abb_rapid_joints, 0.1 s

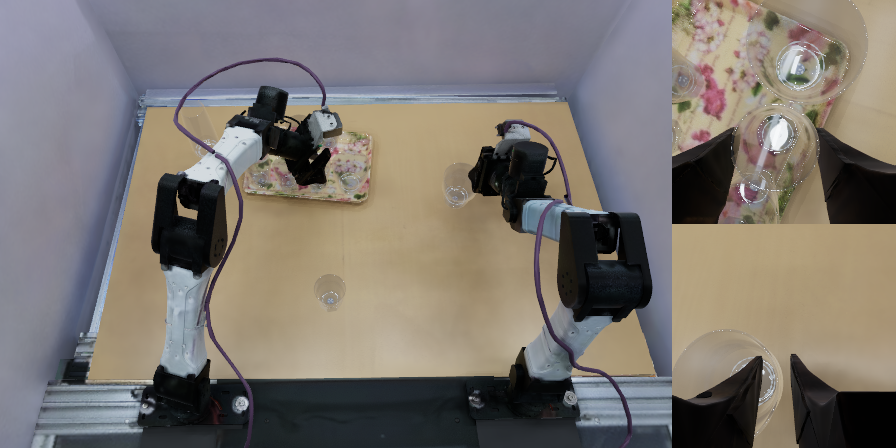R joints -2 101 50 24 -12 4, 470 -282 82, 87 17 -47, 12 -98 -15, 23. L joints -16 129 107 -35 39 46, 492 70 86, 23 -72 -65, -96 -29 -1, 62. Camera -160 36 972, 49 0 -87, -2 -100 -1
T_ROB_R: MoveAbsJ [-1.9,101.3,50.3,23.7,-11.7,3.6], vmax, fine, tool0;
T_ROB_R: g_MoveTo 22.7;
T_ROB_L: MoveAbsJ [-16.5,129.2,107.2,-34.5,39.1,45.7], vmax, fine, tool0;
T_ROB_L: g_MoveTo 61.8;

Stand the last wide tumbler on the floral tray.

T_ROB_R: MoveAbsJ [-1.9,101.3,50.4,23.6,-11.7,3.6], vmax, fine, tool0;
T_ROB_R: g_MoveTo 0.0;
T_ROB_L: MoveAbsJ [-16.1,131.0,107.1,-33.8,39.9,46.1], vmax, fine, tool0;
T_ROB_L: g_MoveTo 54.7;
